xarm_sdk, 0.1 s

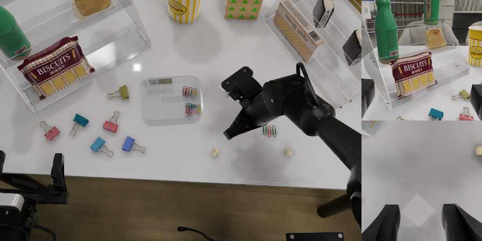R 318 -130 58, 15 16 -98, 64 -77 -3, 37. L 180 289 178, 100 -1 -3, -1 -100 -6, 90. Camera 7 6 850, 36 1 -93, 4 -100 0
right.set_servo_cartesian([318.1, -129.6, 58.1, -178.3, -12.4, 39.5])
right.set_gripper_position(351)
left.set_servo_cartesian([180.1, 288.9, 178.2, -119.3, -86.0, -61.5])
left.set_gripper_position(850)

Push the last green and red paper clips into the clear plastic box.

right.set_servo_cartesian([317.8, -162.1, 48.5, -179.5, -12.2, 28.0])
right.set_gripper_position(363)
left.set_servo_cartesian([180.1, 288.9, 178.2, -119.8, -86.0, -61.0])
